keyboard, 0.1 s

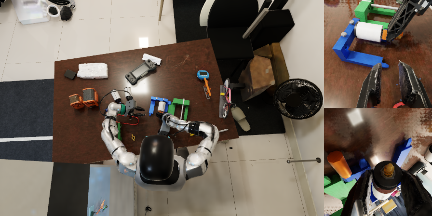R -21 1034 296, -42 78 47, -83 -54 14, 36. L -123 1005 300, 91 41 -2, -3 0 -100, 26. Camera 1078, -1 95 31, 100 1 0

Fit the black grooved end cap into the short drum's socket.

R> w1 l1 x7
